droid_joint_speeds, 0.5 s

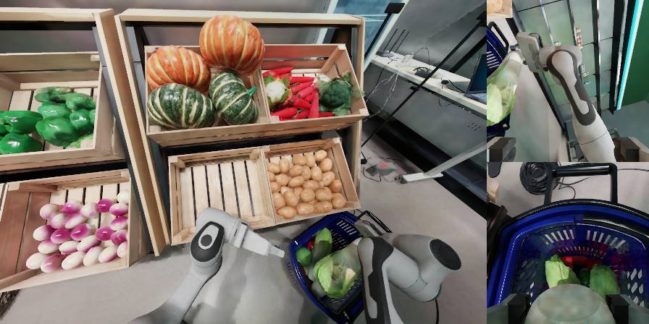R joints 9 21 -23 -80 13 115 62, 711 -350 452, 28 2 -96, -51 -85 -16, 59. L joints -7 -18 5 -123 -90 95 76, 470 37 624, 5 -100 0, -27 -1 96, 77. Camera 357 120 1160, 58 25 -78, 43 -90 2

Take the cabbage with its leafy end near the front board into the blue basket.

[0.07, 0.16, -0.04, -0.06, -0.12, 0.18, 0.17, 0.77, 0.00, 0.00, 0.00, 0.00, 0.00, 0.00, 0.00, 0.00]
